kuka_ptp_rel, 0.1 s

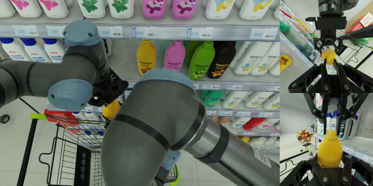R joints -26 -158 -121 88 76 -2, 443 155 0, 63 76 -17, 77 -63 7, 79. L joints -93 -95 -124 -51 90 128, 437 151 87, 1 0 -100, -76 65 -1, 31. Camera 132 4 656, 51 4 -86, 5 -100 -2

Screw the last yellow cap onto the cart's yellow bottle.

R: GRIP(39.1)
L: GRIP(52.9)
